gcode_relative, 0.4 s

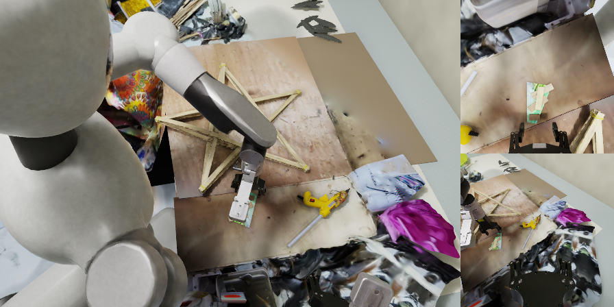R 252 -425 283, 74 31 -60, 39 -92 0, 69. L 334 -106 51, -5 -2 -100, -56 83 1, 62. Camera 51 -349 911, 33 38 -87, 75 -66 0

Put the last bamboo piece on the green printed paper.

T2 G91 G1 X0.3 Y23.8 Z69.1 A0.1 B-0.2 C0.3 S69.1
